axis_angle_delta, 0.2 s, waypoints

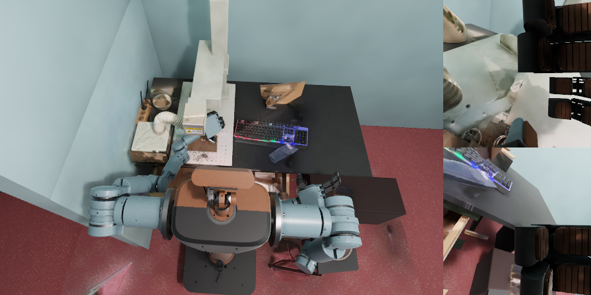R 268 -423 124, 78 -3 -63, 3 100 -1, 145, tips -79 -43 124, -126 -204 92, -101 -217 86, -14 -82 62, 5 -92 53. L 606 88 45, 54 44 -72, 79 -57 23, 32, tips -73 79 103, -74 119 110, -52 133 110, -12 83 62, 8 92 54. Camera -191 -10 1245, 48 3 -88, 5 -100 0

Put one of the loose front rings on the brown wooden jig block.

right position: 0.0 0.0 0.0
left position: -3.5 0.0 0.4; rotation: -0.90 0.42 -0.09 9.7; gripper: 3.5; thumb: 0.0 0.0 0.0; index: 0.0 0.0 0.0; middle: 0.0 0.0 0.0; ring: 0.0 0.0 -0.1; little: 0.0 0.0 -0.1
